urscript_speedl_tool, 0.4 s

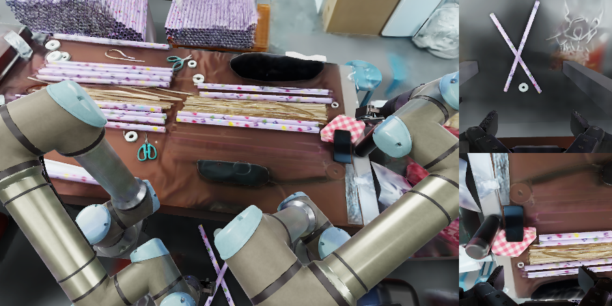R 457 606 455, 5 89 45, -99 -1 12, 88. L -96 895 17, -1 98 21, -99 -4 10, 88. Camera 1781, 2 88 48, 100 -2 0

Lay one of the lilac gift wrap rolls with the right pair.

speedl(in_tool([0.153, -0.080, 0.068, -0.08, 0.26, 0.08]), a=5) # right
rq_move(0) # right
speedl(in_tool([0.075, -0.045, 0.257, -0.17, -0.06, 0.12]), a=5) # left
rq_move(39) # left
